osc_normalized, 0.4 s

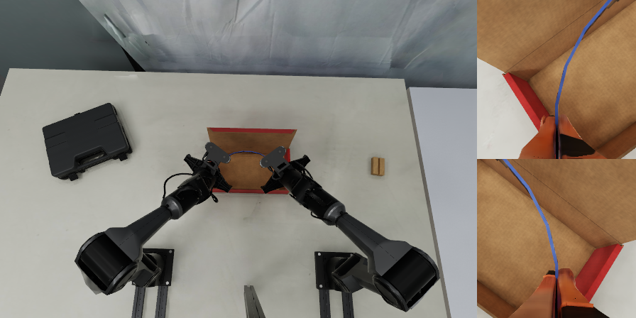R 302 -100 132, 49 18 -86, 58 -80 16, 2. L 300 101 123, 47 -19 -86, -57 -81 -13, 2. Camera 60 22 971, 31 0 -95, 2 -100 0

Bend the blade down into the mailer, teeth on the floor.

[0.049, -0.004, -0.026, 0.028, -0.022, -0.143, 1.00, 0.040, -0.055, -0.023, -0.032, -0.018, 0.145, 1.00]
